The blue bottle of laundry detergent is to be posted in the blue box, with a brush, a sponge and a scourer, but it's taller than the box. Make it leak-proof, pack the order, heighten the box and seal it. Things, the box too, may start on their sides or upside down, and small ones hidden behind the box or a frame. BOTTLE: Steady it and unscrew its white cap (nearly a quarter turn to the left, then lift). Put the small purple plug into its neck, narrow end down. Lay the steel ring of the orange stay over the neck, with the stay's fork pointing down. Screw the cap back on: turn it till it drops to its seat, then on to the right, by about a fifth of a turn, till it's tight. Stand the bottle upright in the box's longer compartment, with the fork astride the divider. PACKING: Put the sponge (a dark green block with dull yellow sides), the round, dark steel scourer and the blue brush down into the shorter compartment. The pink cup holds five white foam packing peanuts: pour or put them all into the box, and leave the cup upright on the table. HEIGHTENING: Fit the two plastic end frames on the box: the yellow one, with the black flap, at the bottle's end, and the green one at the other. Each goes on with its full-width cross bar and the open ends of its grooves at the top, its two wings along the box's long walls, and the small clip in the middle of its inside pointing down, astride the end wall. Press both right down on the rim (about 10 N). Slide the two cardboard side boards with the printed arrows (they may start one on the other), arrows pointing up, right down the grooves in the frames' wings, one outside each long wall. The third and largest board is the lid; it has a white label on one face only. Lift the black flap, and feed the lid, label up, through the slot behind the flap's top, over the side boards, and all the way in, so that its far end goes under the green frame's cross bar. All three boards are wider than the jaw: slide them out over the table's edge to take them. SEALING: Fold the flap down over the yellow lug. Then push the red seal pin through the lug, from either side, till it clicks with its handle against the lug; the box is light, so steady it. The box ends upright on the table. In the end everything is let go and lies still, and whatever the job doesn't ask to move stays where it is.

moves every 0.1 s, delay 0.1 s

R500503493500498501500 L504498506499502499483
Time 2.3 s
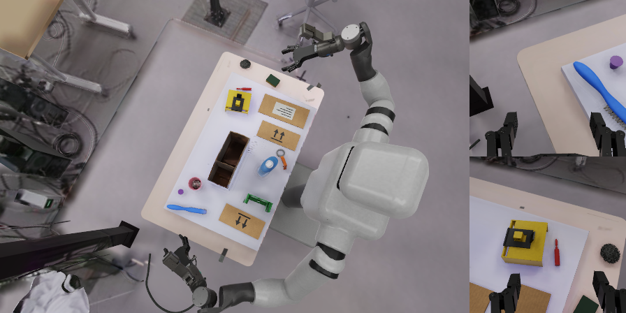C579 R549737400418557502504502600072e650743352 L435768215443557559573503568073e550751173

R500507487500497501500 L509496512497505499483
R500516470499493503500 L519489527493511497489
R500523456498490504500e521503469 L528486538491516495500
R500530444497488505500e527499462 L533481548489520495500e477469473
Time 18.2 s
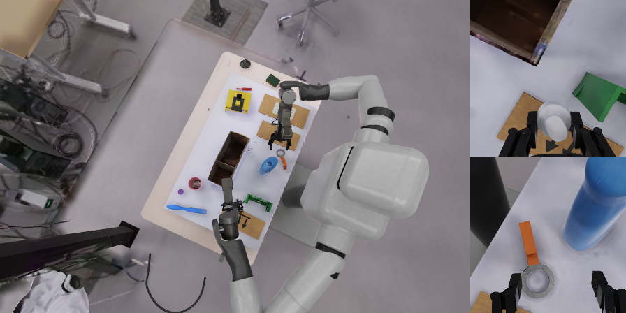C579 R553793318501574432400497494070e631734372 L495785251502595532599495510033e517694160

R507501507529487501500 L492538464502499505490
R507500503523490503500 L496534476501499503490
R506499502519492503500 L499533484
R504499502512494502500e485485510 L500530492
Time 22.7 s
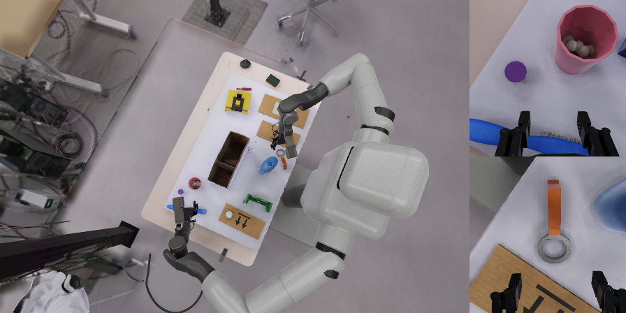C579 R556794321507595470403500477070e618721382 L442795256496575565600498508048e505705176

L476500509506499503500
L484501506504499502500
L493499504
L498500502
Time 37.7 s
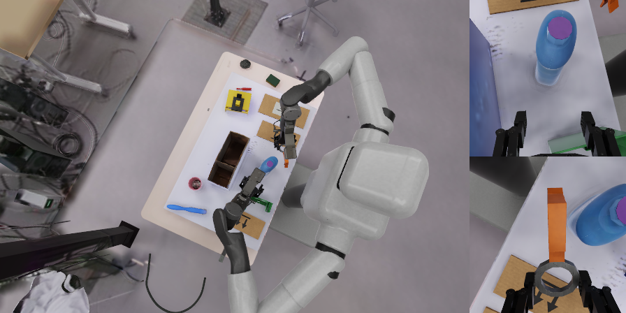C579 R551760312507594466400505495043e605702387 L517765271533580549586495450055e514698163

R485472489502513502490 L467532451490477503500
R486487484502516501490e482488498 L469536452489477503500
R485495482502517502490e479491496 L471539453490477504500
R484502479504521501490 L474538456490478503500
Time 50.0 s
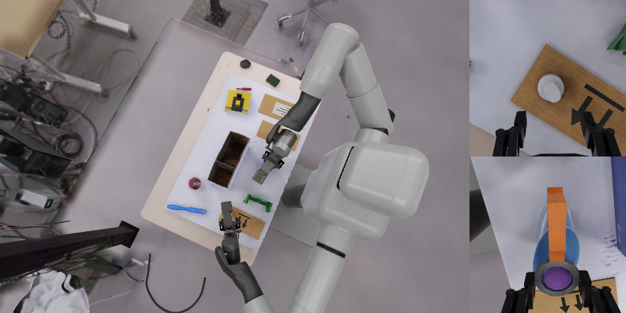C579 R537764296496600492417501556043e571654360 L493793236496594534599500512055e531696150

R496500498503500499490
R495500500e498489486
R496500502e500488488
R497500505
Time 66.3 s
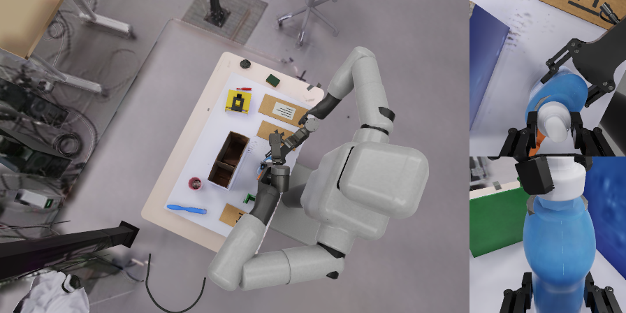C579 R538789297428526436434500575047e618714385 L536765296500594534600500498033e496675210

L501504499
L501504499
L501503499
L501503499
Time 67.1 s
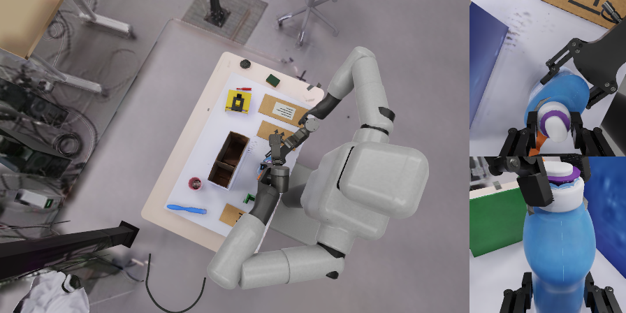C579 R538789297428526436434500575047e618714385 L536767296500594535600501498033e496676210

hold
hold
hold
hold
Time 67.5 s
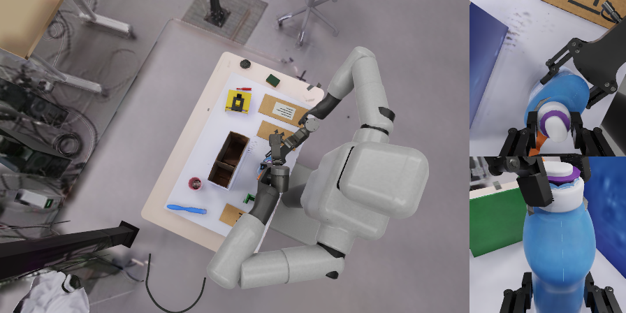C579 R538789297428526436434500575047e618714385 L536767296500594534600500498033e496678209

L500500500500508500490
L500499499500516500490
L500499499500519500490
L500501500500519500490
L500503500500518499490
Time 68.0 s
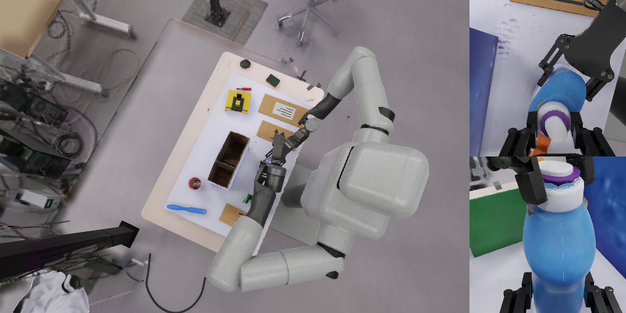C579 R538789297428526436434500575047e618714385 L537767296509594533595502470033e495679207

L500504500500518499490
L500503500500518499490e502488503
L499501499499518500490e503482506
L499498498499519501490
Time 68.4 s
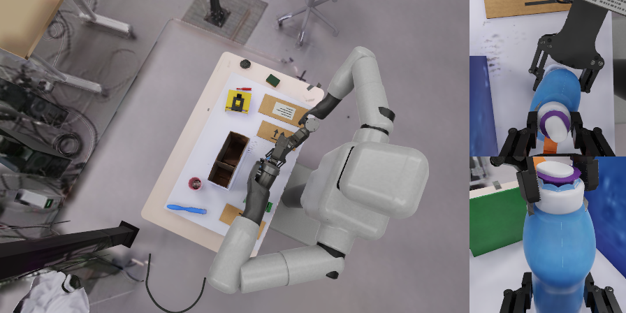C579 R538789298428526436434500575047e618714385 L537767297519594530584501445033e496677207

L499498498499519500490
L499500499500519500490
L499502500500519501490
L499503500500519501490
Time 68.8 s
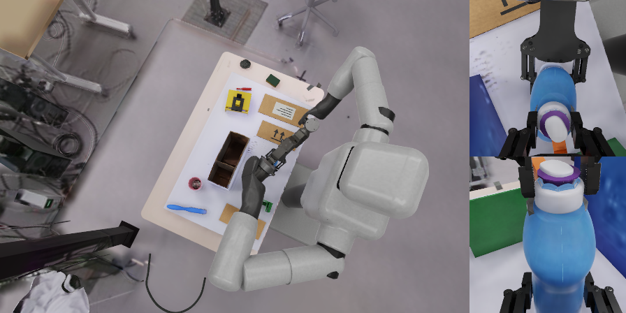C579 R538789297428526436434500575047e618714385 L537767296526594523565501424033e497672211

L499504500500519500490
L499503500499519500490
L499502499499519501490e500502513
L499500499500516501490e499503509
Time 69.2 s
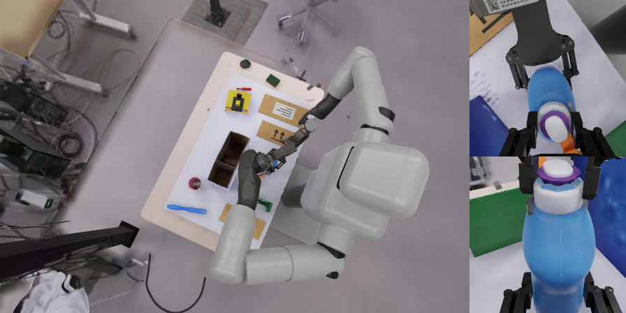C579 R538789297428526436434500575047e618714385 L537767296532594515540501408033e498670216

L499499500500512500490
L499501500500510501490
L499503500500510501490
L500503500500510500490
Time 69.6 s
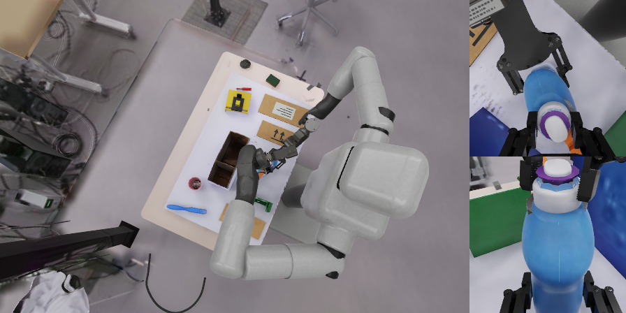C579 R538789297428526436434500575047e618714385 L537767296534594510525501403033e498670219

L500503500500509500490
L499502500500509501490
L499501500499510501490
L500501500499510500490
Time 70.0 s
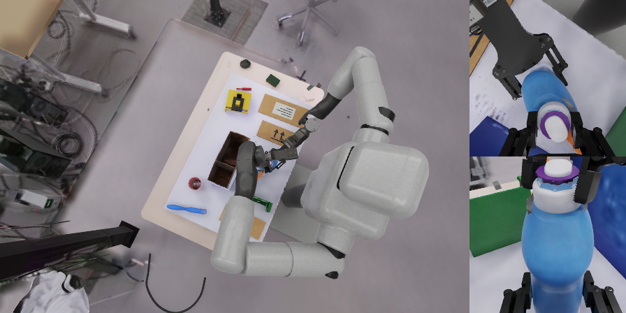C579 R538789298427526436434500575047e618714385 L537767296535594505511501401033e498670222

L500501500500510500490
L500501500500506500490
hold
L500500500
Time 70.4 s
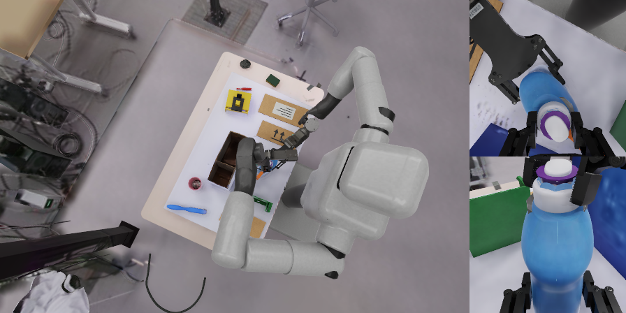C579 R537789298427526436434500575047e618714385 L537767296535594501503500400033e498670224

hold
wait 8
R500500500500500500524
R500500500500500500524
R500500500500500500521
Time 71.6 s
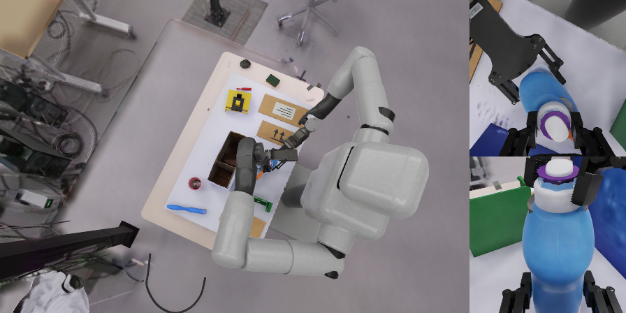C579 R538789297428526435433500574066e618714385 L537767296535594501502500400033e498670224

R498501502500501500505
R498501502
R498501503
R499501503
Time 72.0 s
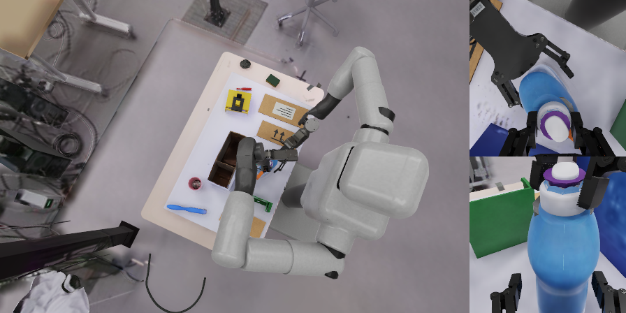C579 R538788297428525435433500574070e619713385 L537767296535594501503500400033e499670224

R499501503
R499501504
R499501504
R498501503
R498501503
R499501503
R499501503
R498501503
R498501503
R499501503
R499501503
R498501503
R498501503
R499501503
R499501503
R498501503
R498501503
R499501503
R499501503
R498501503
R498501503
R499501503
R499501503
R498501503
R498501503
R504499508 L500498500
R509498512 L500497500
R519495522 L500496500
R526491528 L500495500
R520494533501505497500 L500493500
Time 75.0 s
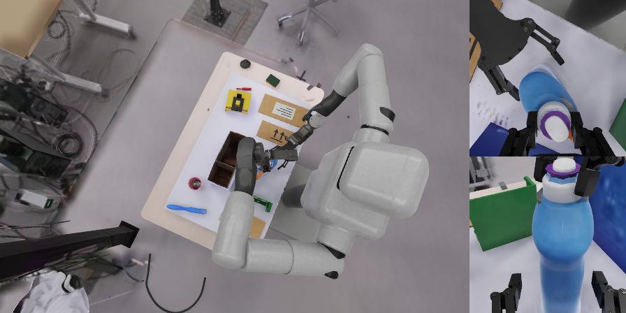C579 R546786303428525435433500574070e626708385 L537766295535594501503500400033e499669224

R512497533501508496500 L501491501e504489500
R506499543501513492500 L501477501e506482497
R504502554501518489500 L500464500
R502501563501522487500 L498454503501494500490
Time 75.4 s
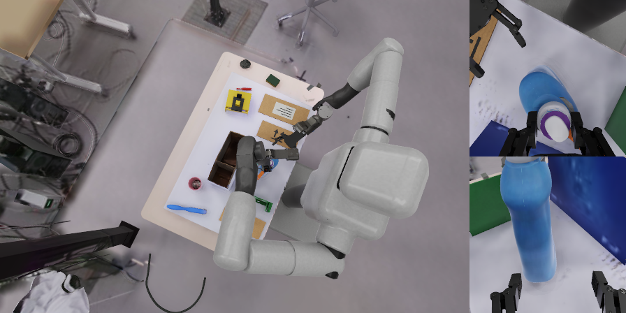C579 R550786320422535448447507584070e639699383 L537758295536593500503499400033e501664221

R503502568501524486500 L495451504501487501490
R503501571502525486500 L492447504501479501490
R504502570502524486500 L492443505501474501490
R503502569501524486500e514480490 L491449505501475501490
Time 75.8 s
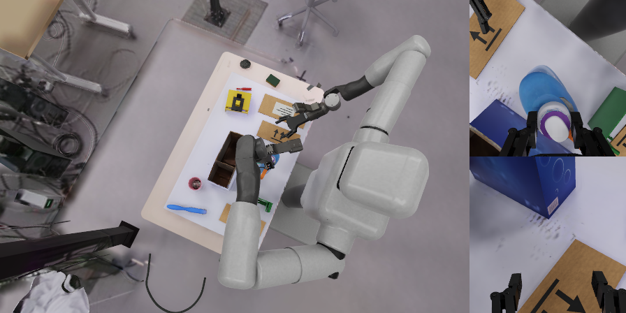C579 R552788347419553476481514597070e651689377 L535738297534593511533499405033e504656213

R503504570501524486500e507483494 L492455504501479501490
R505508569502523485500 L486466506501482501490
R506510571502524485500 L480473509502485501490
R504510572503524486500 L469482514501486501490
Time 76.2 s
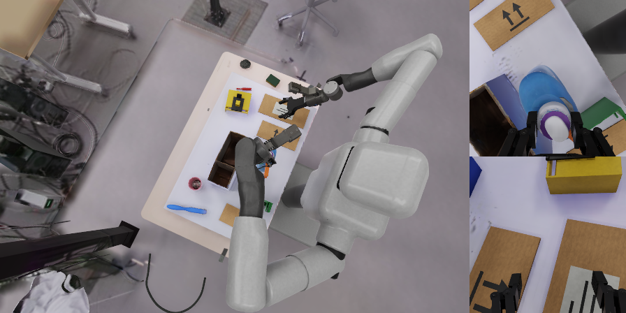C579 R555792374430571502518515597070e653685375 L529724299529594520557500418033e507651207

R504511572503524486500 L461487517501486501490
R503511566502522487500 L455495520500488500490
R503510563502520488500 L452499521500489500490
R502507552502516491500 L455502520500490500490
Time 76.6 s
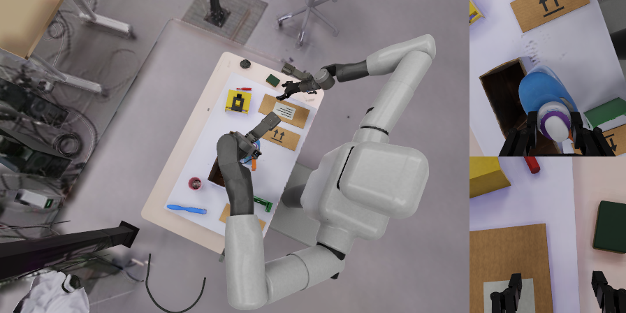C579 R557798399450583523549506587070e651688377 L511721306524594525571501430033e507651210

R501505543502513493500 L459501518500491500490
R502503529501509495500 L471502513500494500490
R501501521501506497500 L480503509500496500490
R501500512501504498500 L492505504
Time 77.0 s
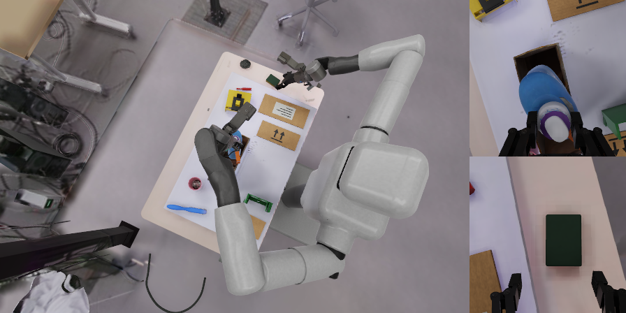C579 R558800411460587529560501580070e646691380 L498722312522594528578501437033e506653216

R501499507 L497508502
R501499504 L501505501
R501499504 L501502500e502496502
R501499504 L501499501e503495502
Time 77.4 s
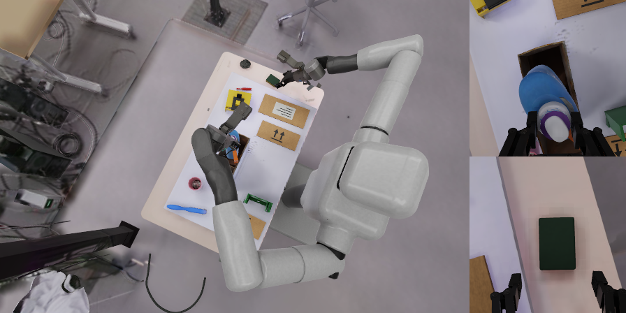C579 R558800412461587530561500579070e646692380 L498725312522594528578500438033e505654217

R501499504 L501498501
R501499503 L501498501
L501498501
L501498501
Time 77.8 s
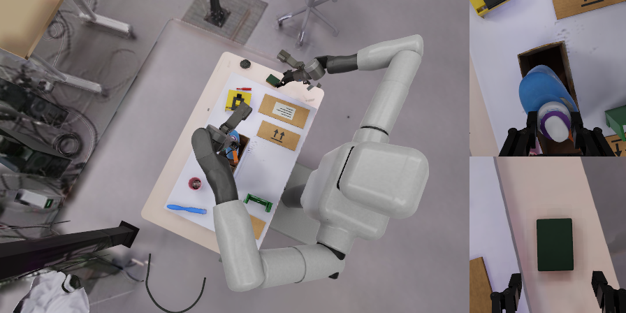C579 R558800413461587531562500579070e646692380 L497725312521594527578500438033e506654218

L501498501
L501498501
L501498501
L502499501
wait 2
L501505501
L501511501
L501517499500503499490
L501519498499505499490
L500526498499512500490
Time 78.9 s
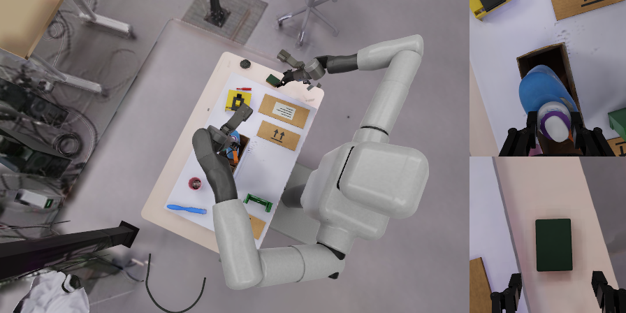C579 R558800413461587531562500579070e646692380 L498730312523594527576500435033e504656219

L500531499499519500490
L500537499499522499490
L500539499500524500490
L501537499499522500490
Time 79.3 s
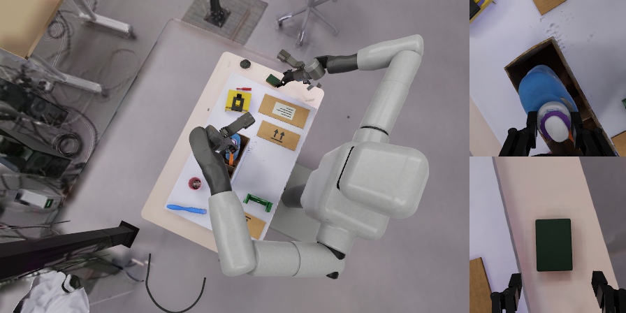C579 R558800413461587531562500579070e646692380 L498743312529594519551501414033e502662225

L501533499499520499490e499515523
L500527500499514499490e501510519
L498523498499508500490
L499518498500503500490
